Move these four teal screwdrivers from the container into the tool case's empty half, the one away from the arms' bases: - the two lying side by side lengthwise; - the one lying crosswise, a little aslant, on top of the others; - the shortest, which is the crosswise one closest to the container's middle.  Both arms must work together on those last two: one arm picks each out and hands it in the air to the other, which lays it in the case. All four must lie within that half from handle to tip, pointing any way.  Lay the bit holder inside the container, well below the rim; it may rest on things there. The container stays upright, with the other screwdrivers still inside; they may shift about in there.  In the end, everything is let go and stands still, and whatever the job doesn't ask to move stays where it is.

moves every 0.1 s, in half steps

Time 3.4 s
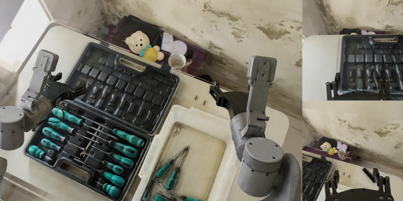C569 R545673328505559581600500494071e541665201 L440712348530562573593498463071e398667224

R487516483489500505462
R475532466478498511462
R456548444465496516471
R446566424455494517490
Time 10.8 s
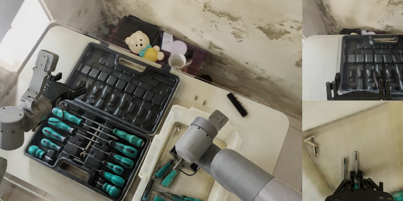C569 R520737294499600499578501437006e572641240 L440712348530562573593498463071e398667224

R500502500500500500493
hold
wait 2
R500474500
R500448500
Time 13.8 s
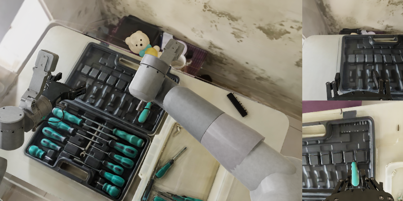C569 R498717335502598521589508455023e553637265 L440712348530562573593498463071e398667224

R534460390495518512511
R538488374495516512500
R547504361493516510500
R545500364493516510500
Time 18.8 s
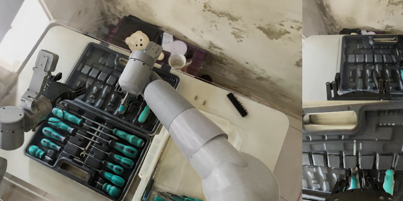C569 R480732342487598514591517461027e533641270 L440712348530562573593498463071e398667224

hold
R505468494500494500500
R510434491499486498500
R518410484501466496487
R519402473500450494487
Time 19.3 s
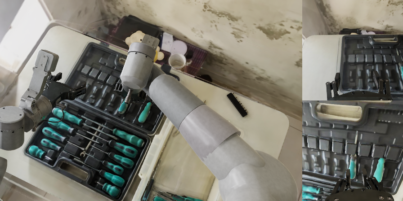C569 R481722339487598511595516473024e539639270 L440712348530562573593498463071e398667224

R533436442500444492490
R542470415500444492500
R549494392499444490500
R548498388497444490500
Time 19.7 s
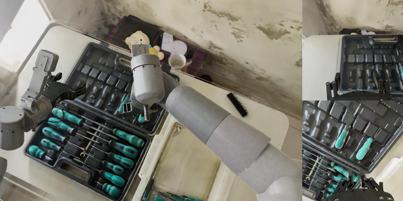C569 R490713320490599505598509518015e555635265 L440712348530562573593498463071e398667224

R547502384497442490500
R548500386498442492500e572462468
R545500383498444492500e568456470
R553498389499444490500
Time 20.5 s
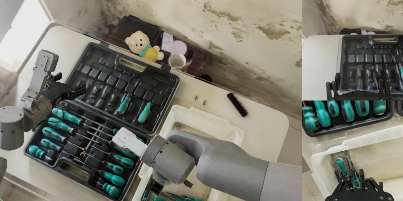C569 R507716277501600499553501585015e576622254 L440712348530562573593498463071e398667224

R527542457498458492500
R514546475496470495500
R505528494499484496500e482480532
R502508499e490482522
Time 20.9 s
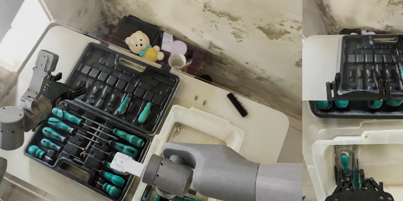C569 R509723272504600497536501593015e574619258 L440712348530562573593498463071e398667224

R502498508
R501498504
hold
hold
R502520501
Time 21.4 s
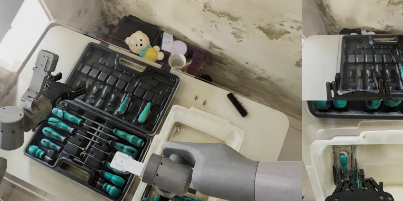C569 R509724273505600498536500593015e574618259 L440712348530562573593498463071e398667224

R505540503
R505542496
R505534494e482490524
R501530498e479484529
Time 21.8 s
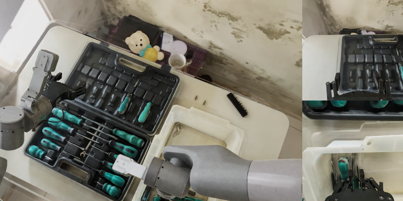C569 R510731272504600497537501593015e571619262 L440712348530562573593498463071e398667224

R506526507
R503518503
R501512498
R499506498500500500486e488486516
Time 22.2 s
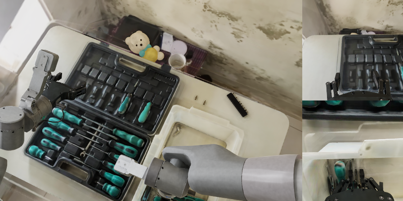C569 R510734272505600497536501593011e569618264 L440712348530562573593498463071e398667224

R498502499500500500486e487482519
R502498508502500499493
R501500504
hold
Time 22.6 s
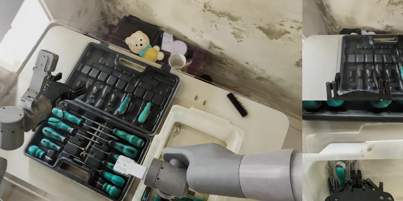C569 R510734272505600498536501593004e568616266 L440712348530562573593498463071e398667224

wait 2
R501474502
R499450502
R493426506500520508498
R492416507500542515498
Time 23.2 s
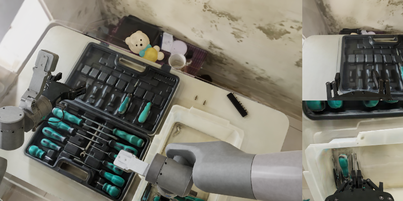C569 R509724272501600496546503589004e573612263 L440712348530562573593498463071e398667224

R492418517499552517498e550458456
R489426526499552517498e539458463
R489448553501552516498
R485468569499554517498
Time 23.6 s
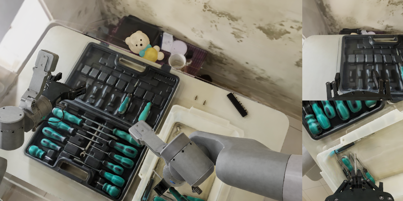C569 R507712278487599496575513565004e580607256 L440712348530562573593498463071e398667224

R486486586499554517498 L514494485493502496470
R481496593499554517498 L531490472486502494470
R480502594499554517498 L560476449475506486479
R480502594498554515498 L584468430468508482495
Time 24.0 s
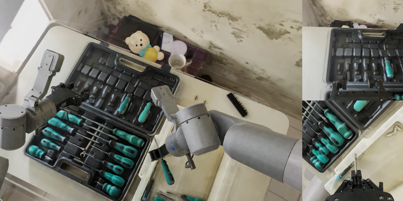C569 R503711296474597502592524530004e579609256 L448710340536570562592487462041e401668224

R481500591496554516498 L594458424465508479500
R479500592497552518498e487540504 L598458421465508479500
R479502592499554517498e484550501 L596456424465508479500e461500545
R476504588497556518498 L594458422463508480500e429496565
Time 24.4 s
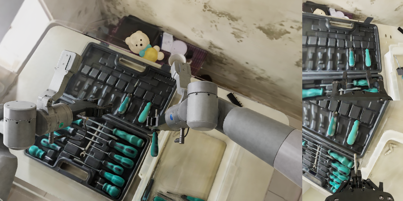C569 R499711315466593512593535492004e576616257 L466702326549575544587465464041e406669226

R478502573496544516498 L596468407455512482500e431496579
R483500561497534511498e480548497 L617468386444516479500e471500571
R489500541500524508498e486550487 L607492404446516480500e487500570
R488502522500516508498 L594516424449516484500e494500571
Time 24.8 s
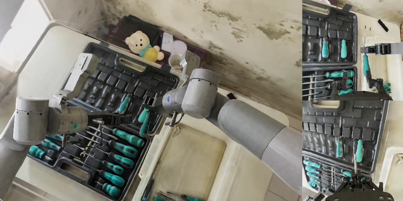C569 R496711326462591519586542471004e573623258 L481699314560576524579447470041e401669234

R494502508499506502498 L557520454466512491500e496498551
R497498503 L516512489489506499500
R496496501e499510496
R497496503e499510496
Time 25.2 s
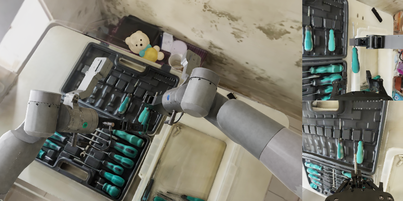C569 R496711327462591519586542470004e572625257 L486701311563577514577442473041e401669240

R496498499
hold
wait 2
L514514506
L526530511
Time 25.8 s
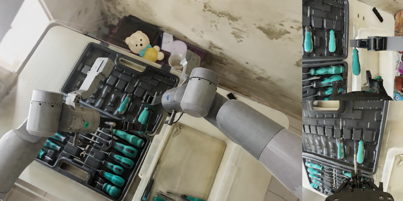C569 R496711327462591519585542470004e572625257 L487703312562577514577443472041e400669241

L533534511e487494533
L529530508e476490538
L519530507
L518526505
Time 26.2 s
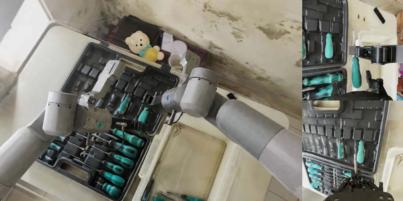C569 R496711327462590519585542470004e572625257 L493710313562577514577443472041e398668247

L513516502500498500460e484492523
L509506502500498500460e476490526
L499504502502502501472
L502498501502502499483
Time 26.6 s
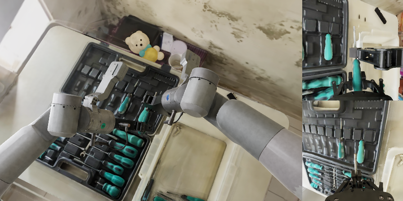C569 R496711327462591519586542470004e572625257 L494711314562577514577442472018e396666250

L500498500500500500483
L500498500500500500483
hold
R500500500500500500518
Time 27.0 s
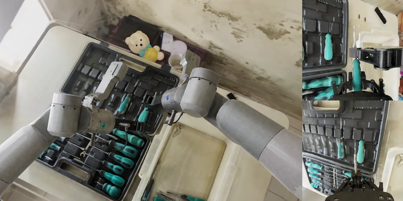C569 R496711327462591519585542470005e573625256 L494711314562577514577443472018e396666250

R502498499500500500518
R516466489500500500508
R531436476e532504453 Le486492515
R536454458504476493495e530508452 L483502513501500504490e476488524
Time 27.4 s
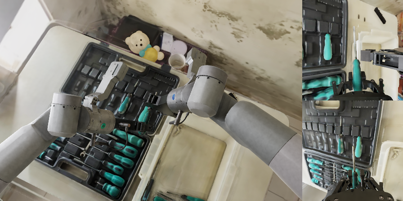C569 R500704323463591518587541473015e576624253 L494711314562577514577443472018e394665252

R524492434505452488500 L463504523505500509490
R522514420506442484500 L430510546508502519490
R524516420506442484500 L407512561511504522490
R523518416503442482500 L393510575512502526490e445462545
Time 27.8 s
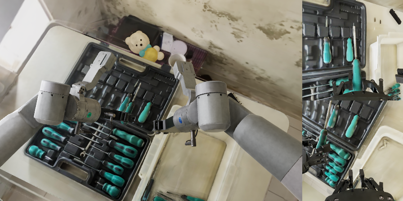C569 R504706307468595508594531512014e580623247 L479713323553583517583454468018e388661257

R524520418505440482500e514498477 L388512573512500526490e443456548
R522520419506440484500e514498475 L388512574512502526490
R520520413504442484500 L389514570512504526490
R522520412503442482500 L394520573512502528490
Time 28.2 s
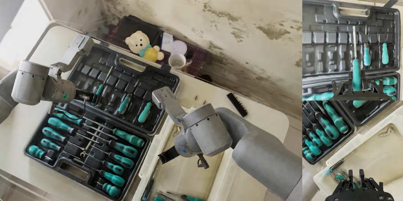C569 R510710291479598501583517553014e583622243 L457716337537590524589473463018e379654265

R522520412503442482500 L398528572510502528490e469454543
R520526419504442484500e509472503 L451552552505502515490e492468542
R517530424502440485500e504466520 L489570541504500505490
R518542447503440482500 L515564516
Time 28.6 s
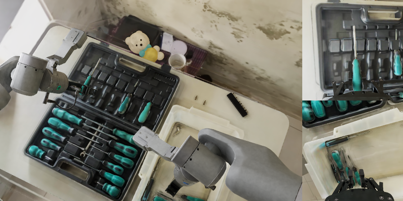C569 R514716276492600498554506584014e584618244 L449726347530592527590482461018e378649272

R510554462505442482500 L514544511
R504550478502454487500 L509526508500500500514
R503542489501468489500e467480560 L505516503500500500512
R502522501503484495500e478482540 L502508499500498500510
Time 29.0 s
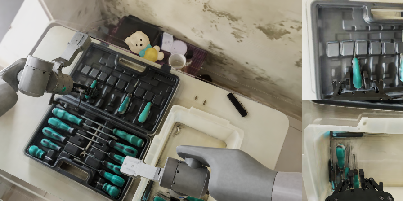C569 R514725272501600499529501596014e579616253 L450731348529592527590483461028e381650273

R504506505501494498500 L502504499e498494507
R504500505 Le498494507
hold
hold
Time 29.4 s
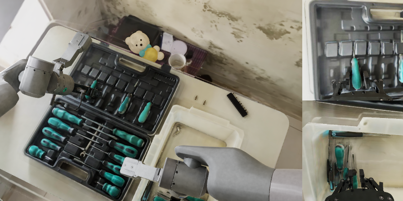C569 R515725273501600499527500596014e578615255 L450731348530592527590482461029e380649273

hold
R500522500 L492480494
R499542498500496500500 L486460489
R501544496 L480436483
R501534496 L477422478
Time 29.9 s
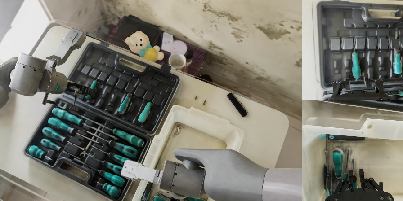C569 R515731273501600499526500597014e576617257 L448724346529592526591482462029e376648272

R499528498e485502519 L485418471
R499526496e483498522 L496420464e460468493
R504516505 L520452463e478478502
R506514507 L535480469
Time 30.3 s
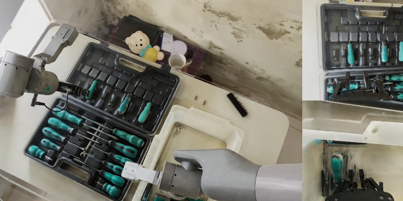C569 R515736273501600499526500597013e574618260 L447710339528592527591483462029e369643270

R502508506500500500488 L533496476
R501504504500500500488 L517500489
R500502500500500500493 L505502496
Re496494507 L505500496e498492507
